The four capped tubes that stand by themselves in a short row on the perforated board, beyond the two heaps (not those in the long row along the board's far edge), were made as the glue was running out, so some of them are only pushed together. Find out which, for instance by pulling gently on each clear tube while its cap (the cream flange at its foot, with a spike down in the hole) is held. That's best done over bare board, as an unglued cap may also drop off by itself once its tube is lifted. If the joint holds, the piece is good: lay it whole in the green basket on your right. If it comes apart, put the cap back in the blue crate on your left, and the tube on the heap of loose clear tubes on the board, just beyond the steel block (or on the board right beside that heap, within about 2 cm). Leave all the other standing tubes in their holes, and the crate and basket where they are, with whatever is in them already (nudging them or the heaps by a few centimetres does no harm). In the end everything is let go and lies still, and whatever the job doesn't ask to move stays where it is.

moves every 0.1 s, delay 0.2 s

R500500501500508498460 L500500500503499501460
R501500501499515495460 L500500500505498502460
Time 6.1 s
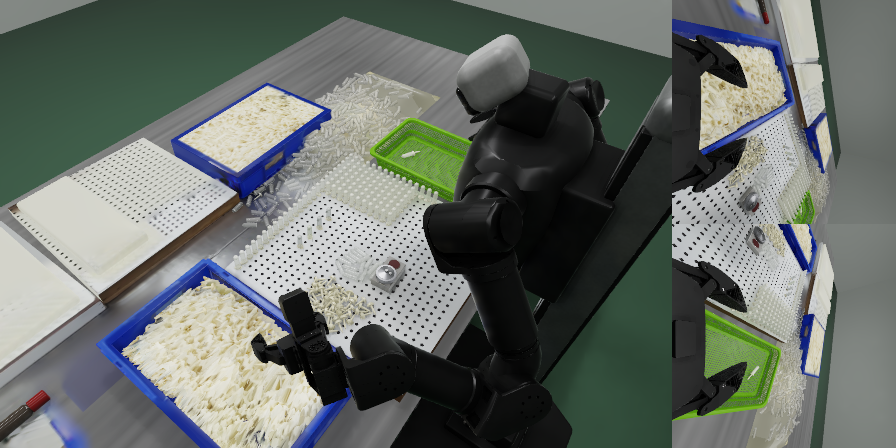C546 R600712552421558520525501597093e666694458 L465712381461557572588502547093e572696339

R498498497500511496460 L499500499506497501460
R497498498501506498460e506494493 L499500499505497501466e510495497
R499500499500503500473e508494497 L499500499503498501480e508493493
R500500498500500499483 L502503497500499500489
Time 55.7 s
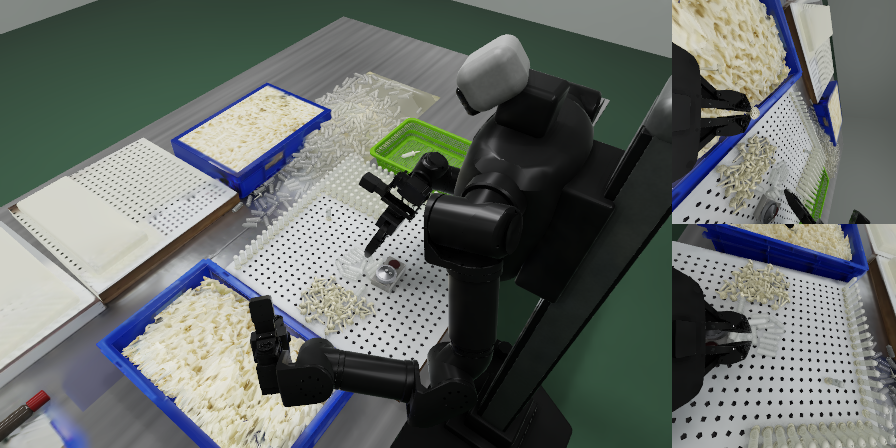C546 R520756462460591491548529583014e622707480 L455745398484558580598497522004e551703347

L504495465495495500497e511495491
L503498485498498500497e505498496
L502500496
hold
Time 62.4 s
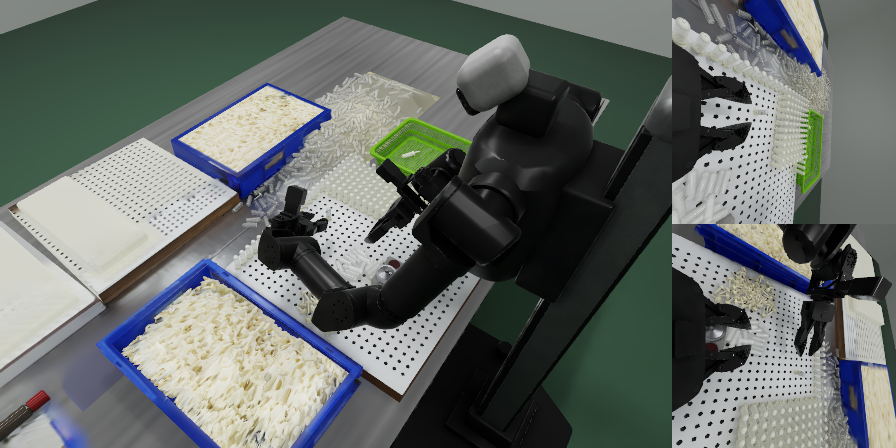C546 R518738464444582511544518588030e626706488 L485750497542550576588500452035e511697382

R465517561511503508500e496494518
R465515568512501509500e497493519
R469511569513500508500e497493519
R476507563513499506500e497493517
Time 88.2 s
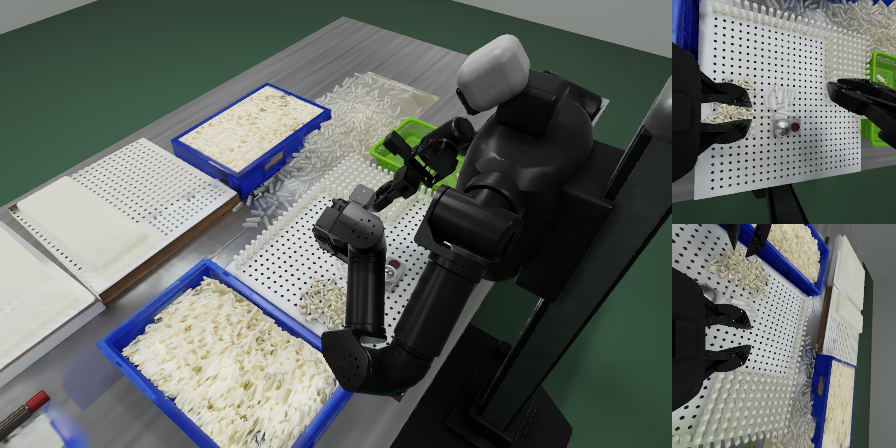C546 R521726484439577515532506595030e629697506 L508732436522593530580500440021e514688341

hold
hold
hold
hold
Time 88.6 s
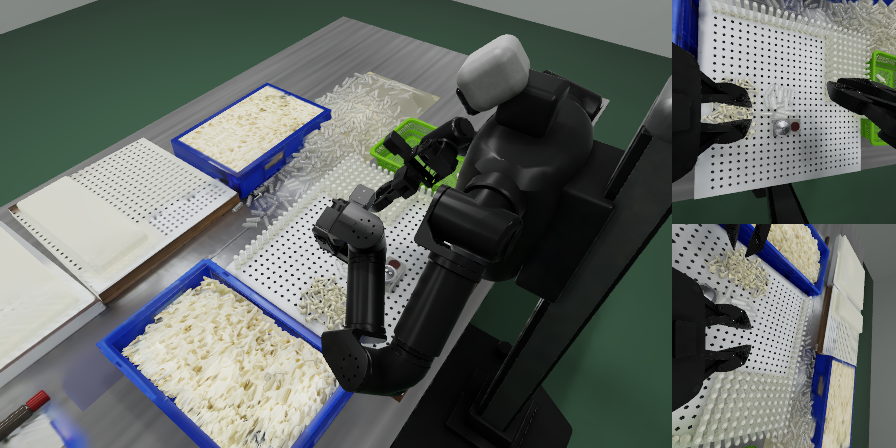C546 R521726484439577515532506595030e629697506 L508732436523593530580500440021e514688341

hold
hold
hold
hold
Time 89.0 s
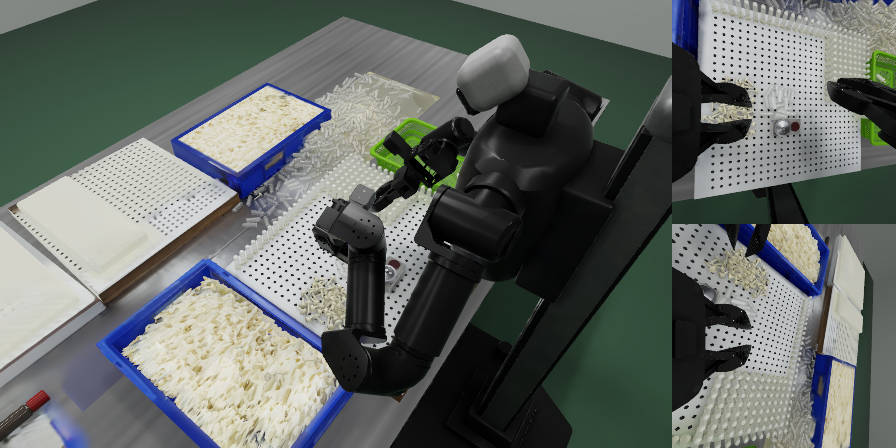C546 R521726484439577515532506595030e629697506 L508732436523593530580500440021e514688341

hold
hold
hold
hold
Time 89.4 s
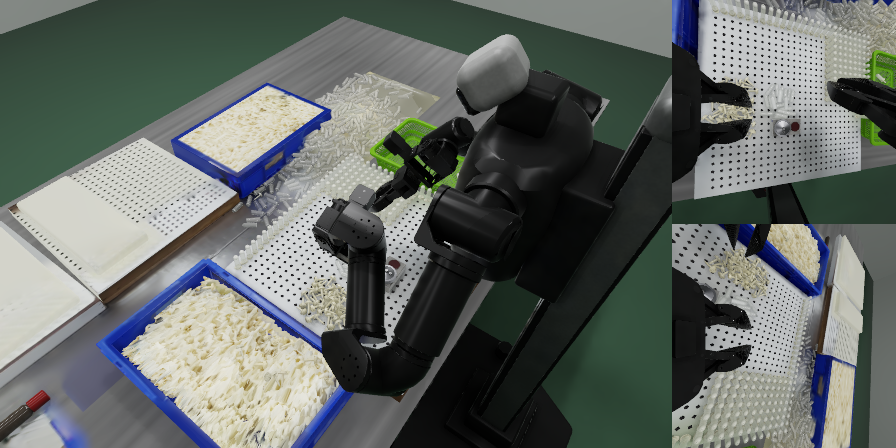C546 R521726484439577515532506595030e629697506 L508732436523593530580500440021e514688341

done
